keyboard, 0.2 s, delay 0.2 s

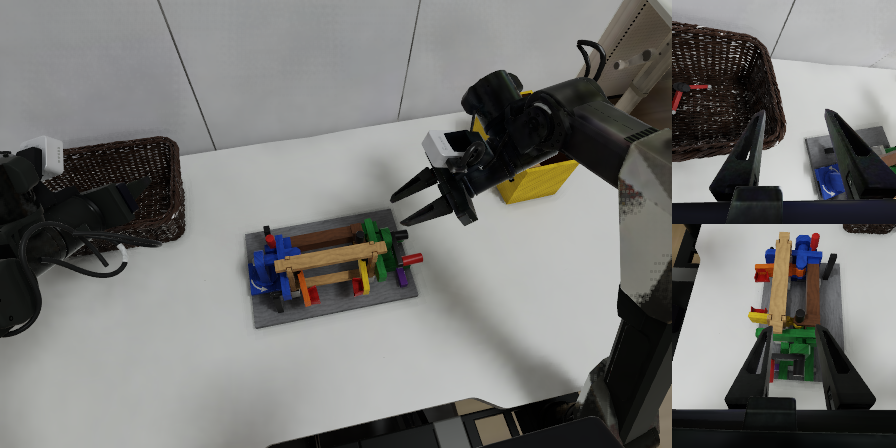R 95 485 311, -82 53 -21, -25 -1 97, 35. L -290 471 340, 21 49 84, 92 -38 0, 49. Camera 671, 0 86 51, 100 0 0

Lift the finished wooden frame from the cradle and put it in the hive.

R> a25 f24 s9 e2 l4 L> d26 r5 s39 i3 e7 l5
